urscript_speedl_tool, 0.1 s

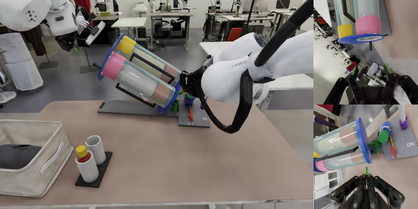R 95 362 617, -48 70 53, 69 67 -26, 0. L -287 171 683, -5 71 70, -44 61 -66, 86. Camera 568, -1 57 82, 100 2 0

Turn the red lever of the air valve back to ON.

speedl(in_tool([-0.020, 0.062, 0.025, 0.02, -0.11, -0.69]), a=5) # right
rq_move(255) # right
speedl(in_tool([0.000, 0.000, 0.000, 0.00, 0.00, 0.00]), a=5) # left
rq_move(1) # left
